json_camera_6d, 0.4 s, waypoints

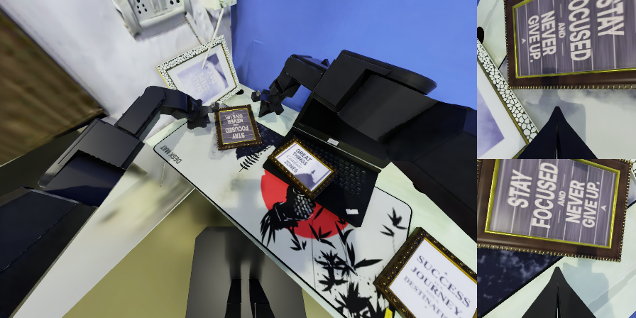R 99 -192 625, -44 43 79, -29 -90 33, 0. L -131 -157 605, 36 10 93, 9 99 -14, 0. Base. Camera 494, -1 -50 -86
{"right": {"position": [0.099, -0.192, 0.625], "rotation": [-0.850, 0.079, -0.521, -0.288, -0.898, 0.334], "gripper": 0.000}, "left": {"position": [-0.131, -0.157, 0.605], "rotation": [0.928, -0.134, -0.348, 0.091, 0.986, -0.139], "gripper": 0.000}, "base": [0.000, 0.000, 0.000]}

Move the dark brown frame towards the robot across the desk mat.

{"right": {"position": [0.101, -0.188, 0.627], "rotation": [-0.855, 0.081, -0.513, -0.288, -0.896, 0.339], "gripper": 0.000}, "left": {"position": [-0.133, -0.147, 0.611], "rotation": [0.932, -0.146, -0.333, 0.100, 0.983, -0.153], "gripper": 0.000}, "base": [0.000, 0.000, -0.001]}
